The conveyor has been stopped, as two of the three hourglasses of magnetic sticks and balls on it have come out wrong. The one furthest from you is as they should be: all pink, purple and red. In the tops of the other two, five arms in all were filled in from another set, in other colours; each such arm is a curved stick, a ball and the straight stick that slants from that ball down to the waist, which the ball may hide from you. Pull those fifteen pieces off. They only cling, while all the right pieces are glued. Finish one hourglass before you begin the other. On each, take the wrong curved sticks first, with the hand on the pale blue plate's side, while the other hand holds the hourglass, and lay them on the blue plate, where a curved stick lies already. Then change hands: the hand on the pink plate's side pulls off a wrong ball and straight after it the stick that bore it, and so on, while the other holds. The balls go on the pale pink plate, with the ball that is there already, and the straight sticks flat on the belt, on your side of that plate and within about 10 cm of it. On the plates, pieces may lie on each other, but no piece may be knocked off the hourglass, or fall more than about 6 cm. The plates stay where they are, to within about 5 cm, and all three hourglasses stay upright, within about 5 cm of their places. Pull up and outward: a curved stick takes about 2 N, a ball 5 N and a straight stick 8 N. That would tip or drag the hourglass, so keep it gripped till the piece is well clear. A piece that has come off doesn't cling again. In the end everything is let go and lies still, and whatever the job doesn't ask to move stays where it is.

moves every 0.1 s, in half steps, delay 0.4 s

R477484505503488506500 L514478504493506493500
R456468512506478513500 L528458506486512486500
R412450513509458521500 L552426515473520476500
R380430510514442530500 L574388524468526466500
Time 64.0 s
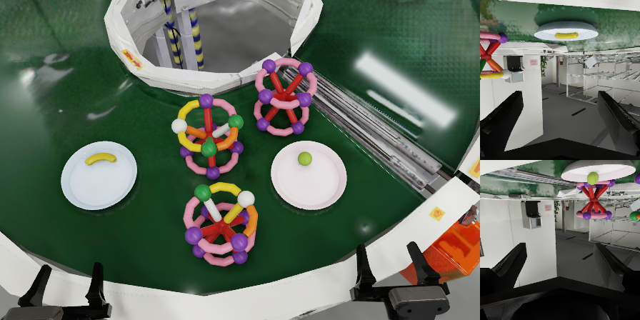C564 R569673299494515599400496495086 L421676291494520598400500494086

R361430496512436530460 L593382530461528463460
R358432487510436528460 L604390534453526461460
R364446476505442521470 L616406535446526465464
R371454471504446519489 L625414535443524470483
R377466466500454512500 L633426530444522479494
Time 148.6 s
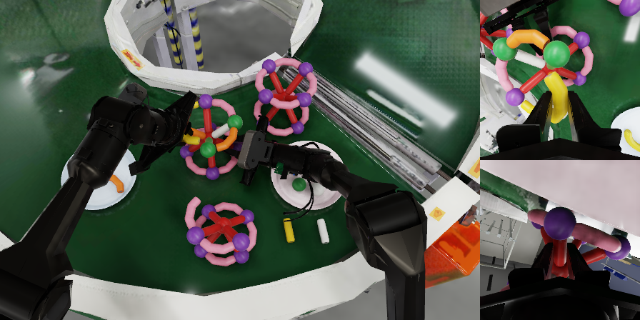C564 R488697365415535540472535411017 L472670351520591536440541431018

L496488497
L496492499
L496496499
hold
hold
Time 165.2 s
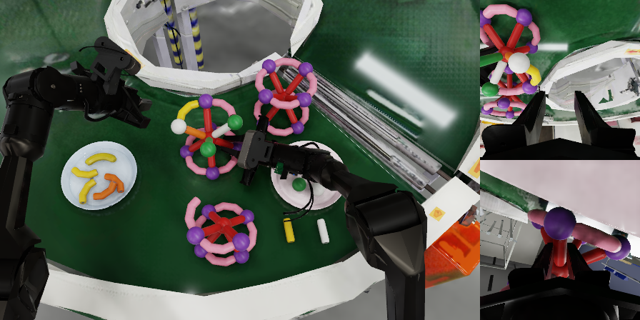C564 R488697365415535540472535411017 L454658369537577553423493563033

L506472519516498502500
L499456520518496500500
L499452520520496501500
L503472508512498502500
L504492499502502502500
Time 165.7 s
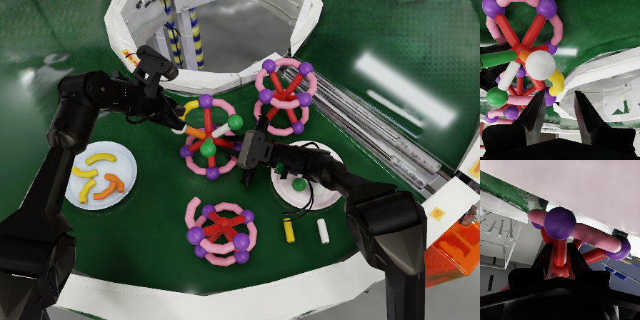C564 R488697365415535540472535411017 L466669371539580546424501564033

L504492501
L501488504
L500476512510498499500
L500472512512498500500
L500472512512498500500
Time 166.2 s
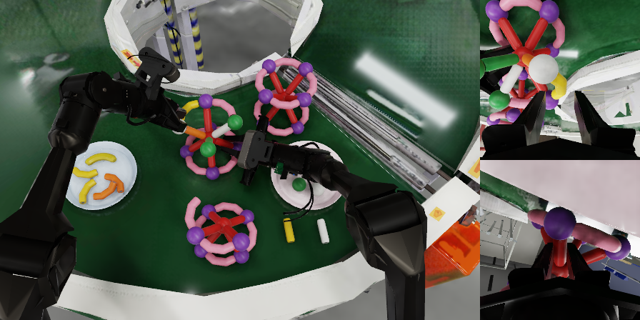C564 R488697365415535540472535411017 L467671370539581543424502565033

L500472512512498500500
L500474512512498500500
L501476510510498499500
L499484508506498501500
L499492504
L499496504
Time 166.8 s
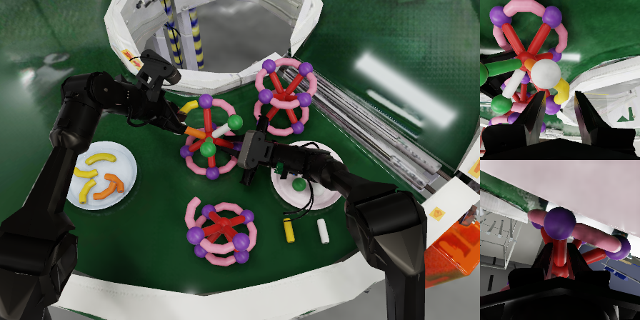C564 R488697365415535540472535411017 L467671370539582543424502566033

hold
hold
hold
L500506498
L500506498
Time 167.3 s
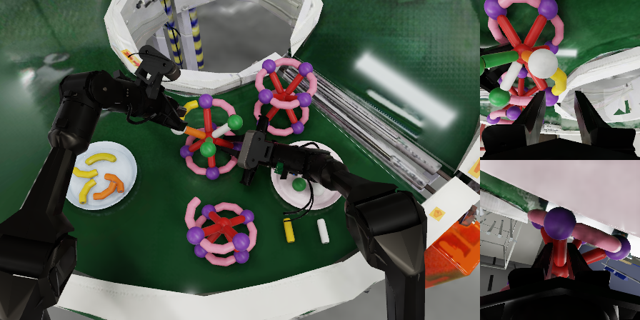C564 R488697365415535540472535411017 L467669371539580546424500565033

L500506498
L500506498
L500504498
L500504498
L504512503
L507520509
L514530516
L517534522
L517528526
L517522526506498499500
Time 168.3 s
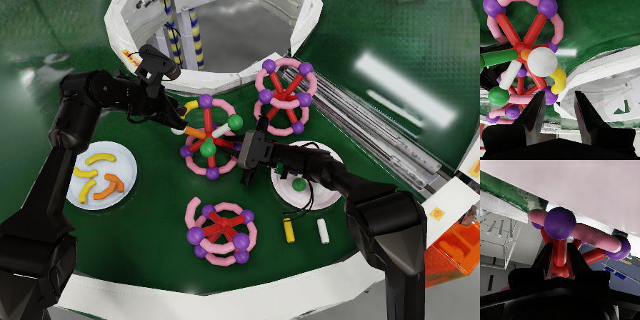C564 R488697365415535540472535411017 L467669371539580546424500565033

L511512522506498499500
L510504517506498499500
L505500511504500499467
L501494508504500499467
L499492506504500501481
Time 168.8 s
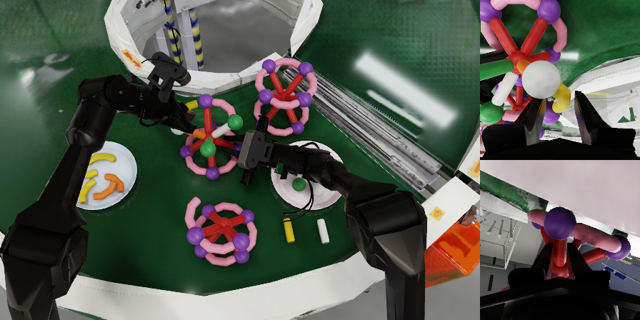C564 R488697365415535540472535411017 L471677374539581544424501565033

L499490506504500499482
L499490506504500499482
L499492506
L497488506
L495484505
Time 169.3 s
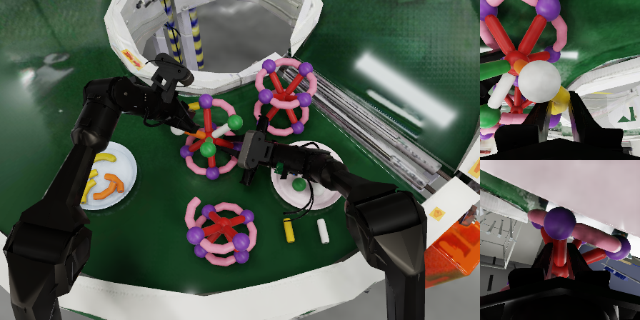C564 R488697365415535540472535411017 L472679375539581544424500565019

L491470505
L488458500
L484444496
L479438489
L480446483
L480454481
L484470486
L487482490
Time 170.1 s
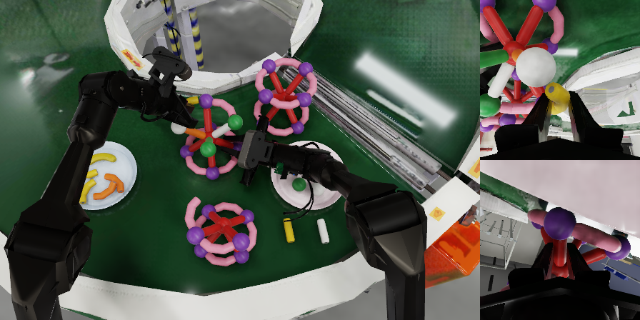C564 R488697365415535540472534411017 L471674376539580546425500566019

L491490495
L491494495
L491494495
L493496495
L493496495
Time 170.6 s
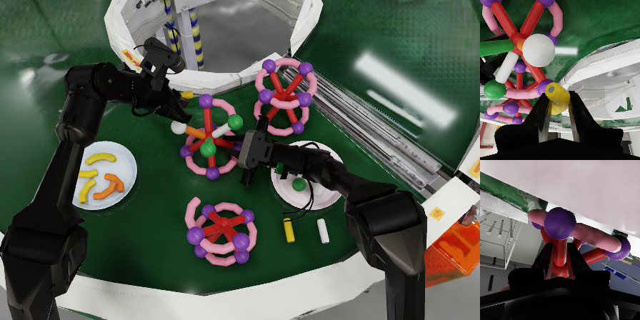C564 R488697365415535540472534411017 L469667374540579546425499566019

L494496497
L496496499
hold
hold
hold
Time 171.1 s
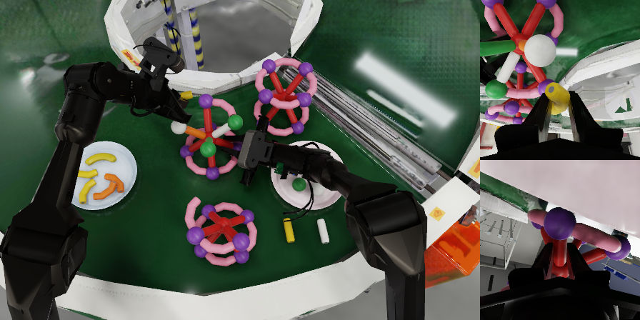C564 R488697365415535540472534411017 L469667374539580546424500565019

hold
hold
hold
hold
hold
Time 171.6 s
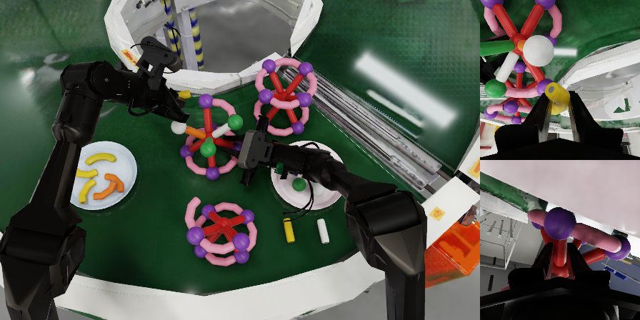C564 R488697365415535540472534411017 L468666374539580546424500565019

L478498501504500501490
L453492502508502501490
L416504497508508501490
L385512497510512501490
L372540479506514501490
L372562461502514500490
R500498500500500500523 L386580445501514496490
R500498500500500500523 L397590436499512494490
R500500500500500500518 L420598433497508492490
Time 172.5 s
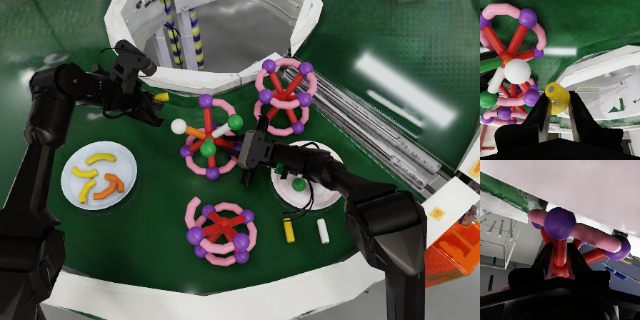C564 R488697365415535540472534411017 L453668372540579546426498567019

L438602431493504489490
R508496497 L466602439489502489490
R517494492 L487600444487502488490
R528490486 L508592457485502488490
R541486483 L519588466485504488490
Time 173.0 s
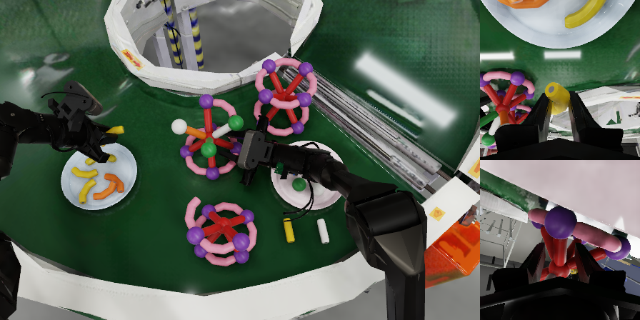C564 R488697365415535540472535411038 L428684360543580543430499571019

R548484484 L521574475487504488490
R553484483 L523562477487504488490
R545488484 L521538481489504489514
R536492487 L521520481489504489508
R521496493 L495480489500500498506
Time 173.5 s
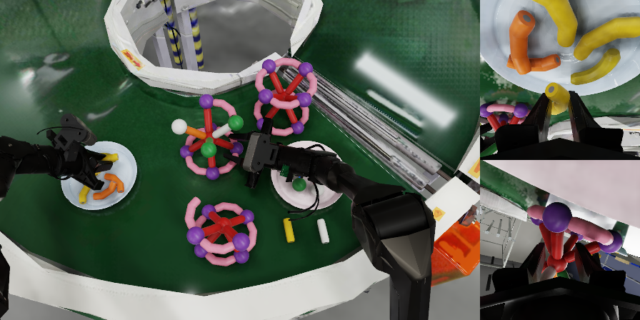C564 R492696363415535540473535410038 L423700353543580541429503570019

R513500496 L470448496509496505500
R508504499 L476454495507498505500
R508506499 L491478493
R508506501 L508504487495502495500
R508506501 L516516484491504493500
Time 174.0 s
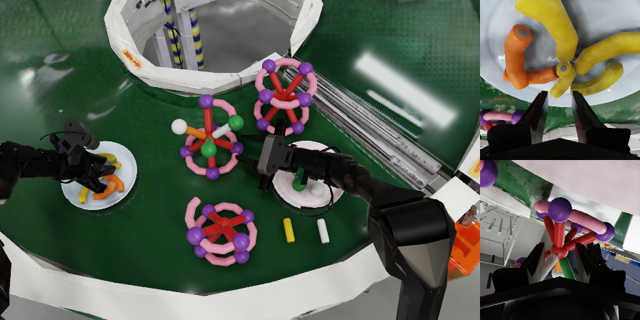C564 R498692360415534540473536411038 L422701353542580542428501570028

R506506501 L518516484491504491500
R504504501 L518516486491504491500
R502504500 L516514488493502493500
L513514490495502493500
L511510491495502495500
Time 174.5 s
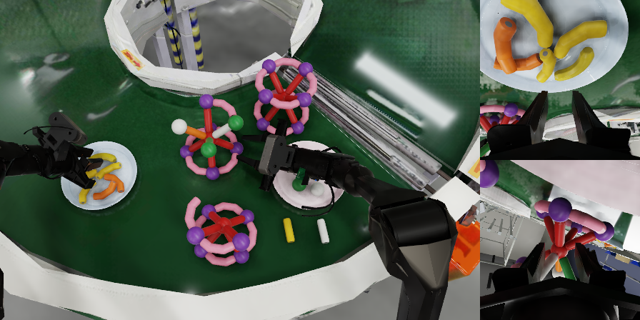C564 R499692360415534540472536411038 L417695354537580547427494568028

L509508495
L504504497
hold
hold
hold
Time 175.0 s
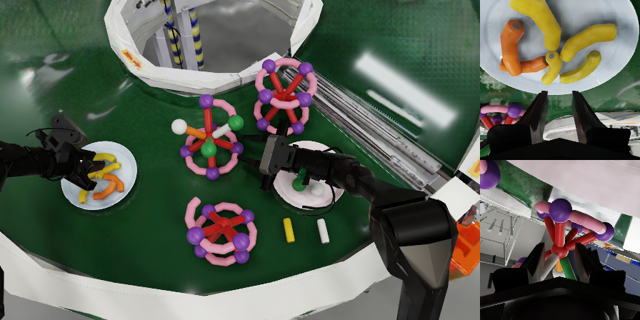C564 R499692360415534540472535411038 L418697353540580545427498569028

R518496484503498490500 L483480508505490509500
R536488468507498481500 L464460513510480517500
R565464454523504465500 L424430526522462531500
R583444450539510453500 L392406536531448542500
R587422467554524443515 L371388544544442548515
R583412485563534436515 L361376546552440551515
R559408496559540433508 L372360550568446551508
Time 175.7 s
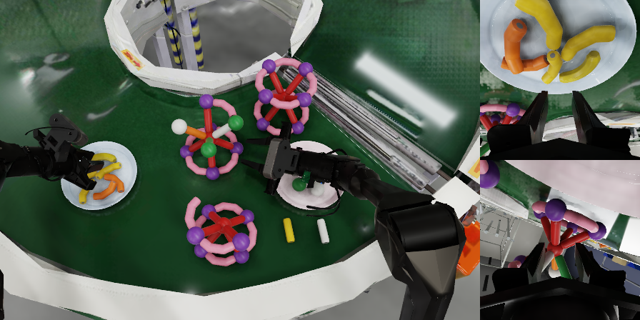C564 R502691356416538539475538411038 L417694353535581547424495565028

R533406496551542432500 L384342553580454551500
R486428482530530439500 L440338559591478546500
R450450469509518445500 L484340560593496544500
R458476478499510464500 L508370549574506536500
R433492473488498472500 L565402545566530523500
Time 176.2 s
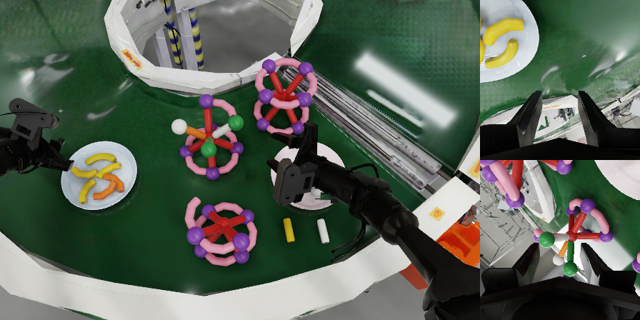C564 R516671349441544567487577438052 L394675359491569572413459528041

R405506467479490477500 L622422542564552519500
R385522471470488482500 L667454534553568509500
R384536481467488488500 L689482523544576502500
R421540502475494491500 L691510505529576494500
R453538518483500494500 L691524491520576488500
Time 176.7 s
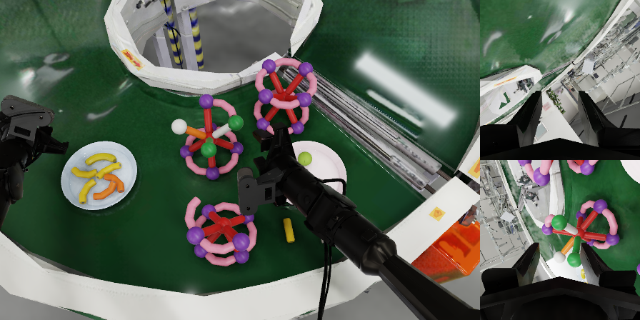C564 R505661344459552575503583444052 L392661366478535591421439505041

R482524518493500493500 L685534476510576485500
R492510511499500494500 L680542463504574482500
R499502508503498492500 L674552452498572482500
R501498506503498492500 L669560444492570483500
R501498506503498492500 L655562444488566486500
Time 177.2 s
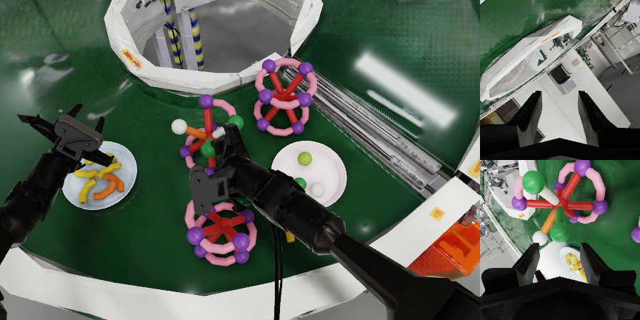C564 R487667341457566561508570429052 L423669369517524596426440529041

R501498506503498492500 L642564446485562488500
R501498504503498492500 L616546461489550491500
R502500502503498494500 L594524474495540491500
L567496483503528490500
L546476488508520489500
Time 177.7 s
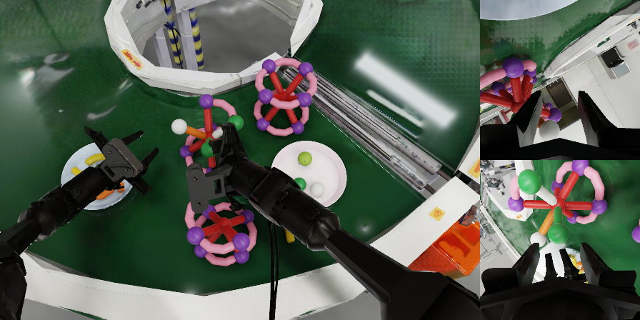C564 R486668342457567561508569428052 L452688360553534578439451562041

L534466490510516487500
L529464492510516487500
L530464490510516487500
L530464490510514487500
L525466491509512489500
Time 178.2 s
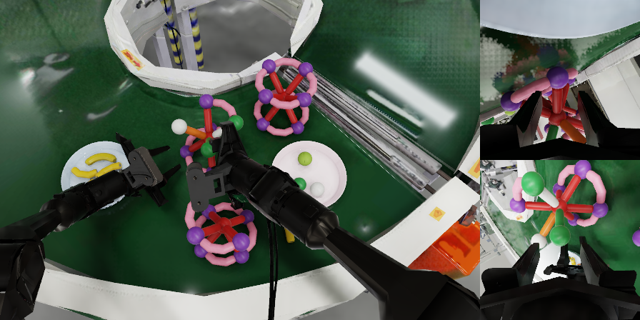C564 R487668343459568561510570429052 L462698357563541567449457574041

L519472492507510491500
L515480496505506493500
L508486497504504497500
L502494498
hold
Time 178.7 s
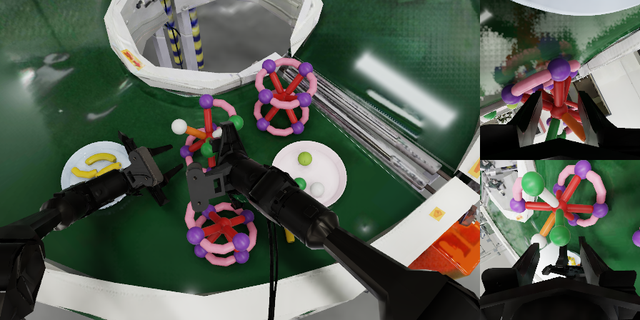C564 R487668343459568561510570429052 L464696356566537565451457575041

hold
hold
hold
L509502509
L518506518
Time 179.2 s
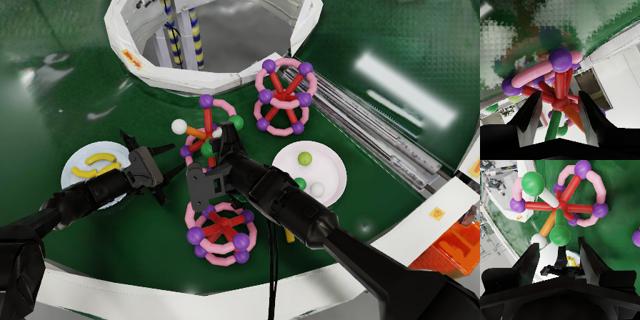C564 R487668343459568561510570429052 L466694356569535564452456576041

L532512530
L541522540
L541530542
L537530539496498499500
L524524529
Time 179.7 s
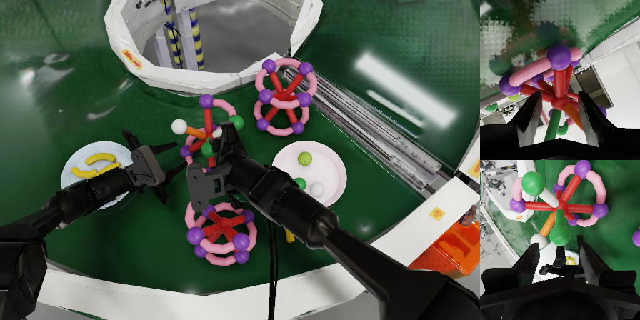C564 R487668343459568561510570429052 L468693357570533563453455576041

L516518520
L506512513498496502460
L503506510498496502460
L499506506498496502474
L497508504497498504484
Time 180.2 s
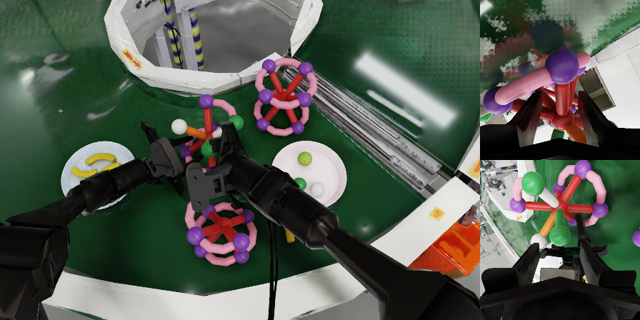C564 R487668343459568561510570429052 L476698364571533563453456576041

L499508504497498504484
L499508504497498504484
L497504504
L494500501
L494500501
L494500501
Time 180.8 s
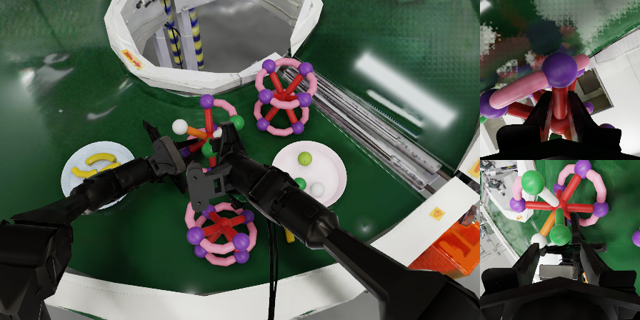C564 R487668343459568561510570429052 L477698365570533563452456576017

L494500501
L494500501
L494502501
L494502501
L494502499
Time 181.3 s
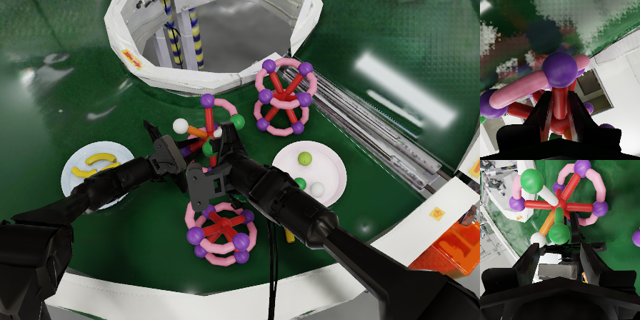C564 R487668343459568561510570429052 L477698365570533563452457576017

L494502499
L494502499
L496502499
L496502499
hold
R497506508 L498500500
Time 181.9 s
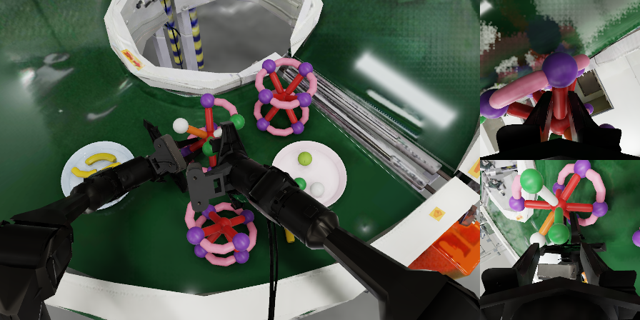C564 R487668343459568561510570429052 L477698365570534563452457576017

R492512517
R486522528 L502500500
R481526536499500504500 L502498500
R481524540
R481520540501500506500
R486510530501502506500
R491502523501502506500
R494494515501502506465
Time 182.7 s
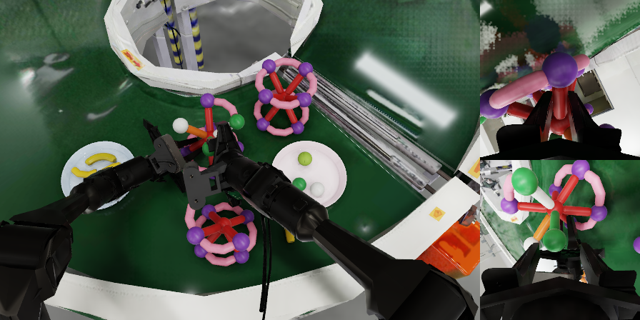C564 R484673346460569560513569429052 L477698365569534563452457576017

R496490512503502506465
R499490508501502506478
R499496504499502504485
R499496504499502504485
R501496504499502504485
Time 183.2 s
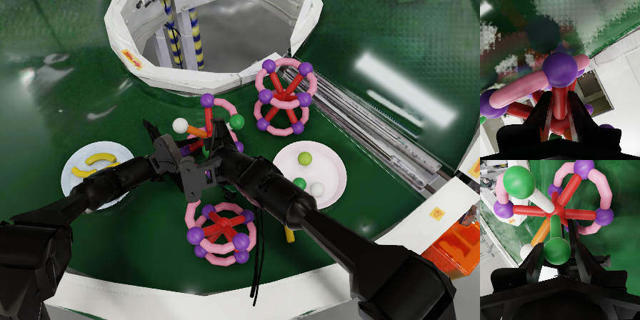C564 R482677350459569560512569429036 L477698365569535563452457576017

R500492500
R501488496
R503478490
R504468484
R507452479
R507436475
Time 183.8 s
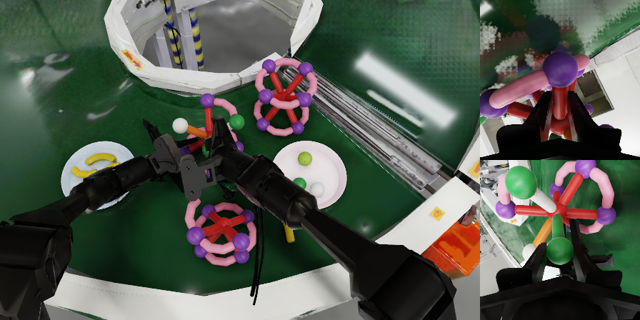C564 R482676350459569560511569428033 L477698365569535563452457576017

R509428475
R507422479505500505490 L496500503
R502448484 L496500503
R501474490 L497500504
R499486492
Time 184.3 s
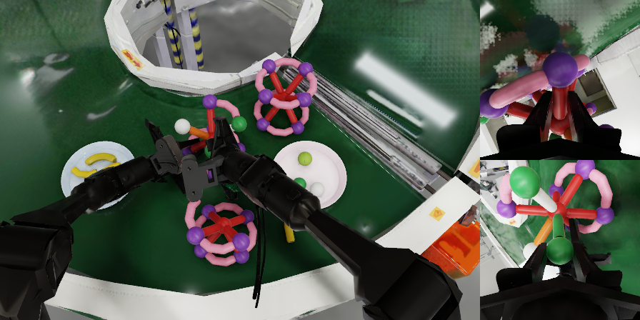C564 R484673348460570559511568427033 L478697364570535562454456577017

R499488494
R499486494
R499486494
R499488496
R500490498
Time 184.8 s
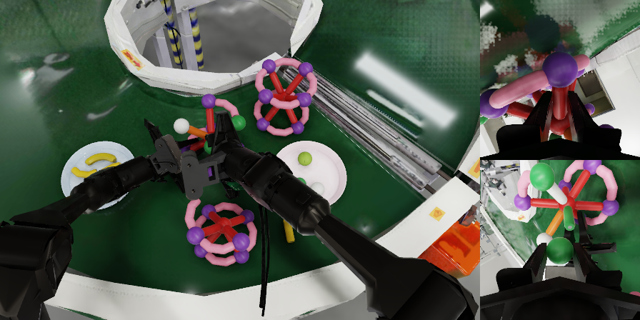C564 R484667347459568560510569428033 L477698365569535563453456576017

R500494500
hold
hold
hold
hold
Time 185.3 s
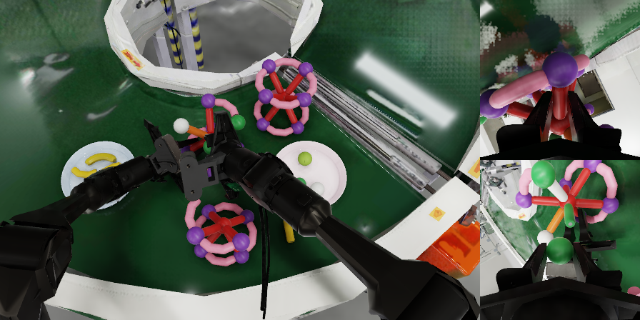C564 R484665346458568560510569429033 L477698365569535563452457576017

R534502490495506495490
R567504483489512489490
R613520468478520481490
R650540463469526474490
R674562462462534469490
R681576461456538466490
R677588473450542465490
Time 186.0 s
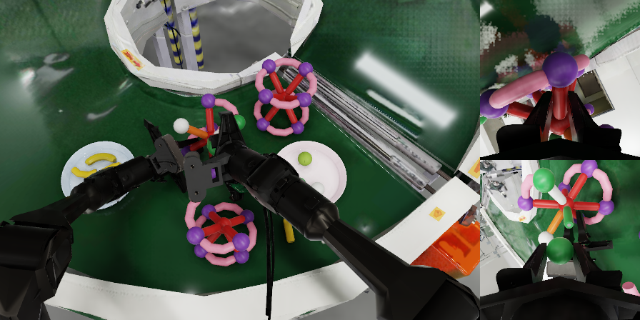C564 R489663344462570560509568427033 L477698365569535563452457576017

R675598487446546465490
R664598511450546469490
R649598532451546471490
R623602546458540478490
R606610550464534483490
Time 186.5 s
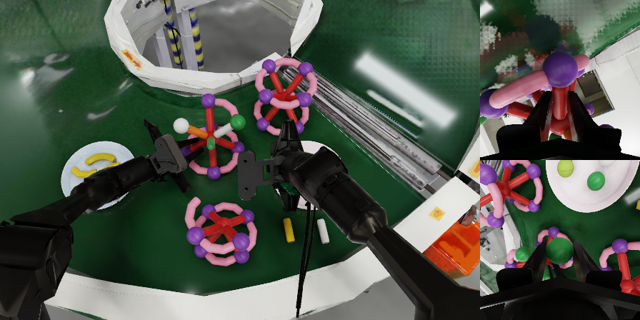C564 R521670339489587548500548412033 L477698365569535563452456576017

R578614536470524486490
R560614522475516489490
R543610494477508491490
R534604474477504491490
R527586465479502491490
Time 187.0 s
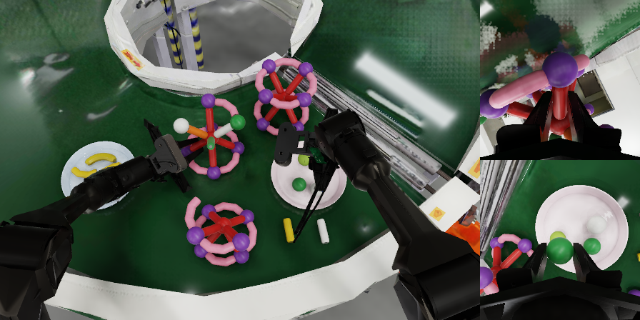C564 R546686350510595528479530407033 L477698365569535563452456576017

R523570465481502491490
R520544468485502494514
R520526470487502494510
R502492486496498499507
R486464500505496505500
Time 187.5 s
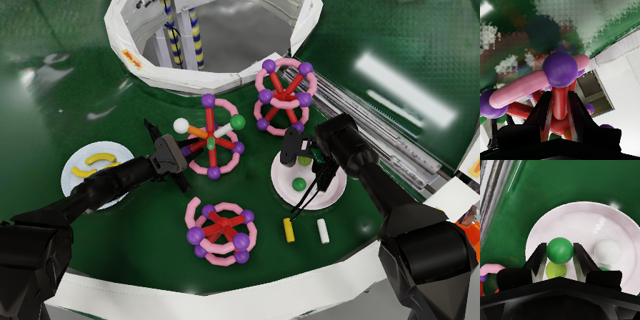C564 R550702352513597521475524406033 L477698365569535563452456576017

R488468498
R495484493
R502506482490498497500
R505516478488498496500
R505518478488498496500
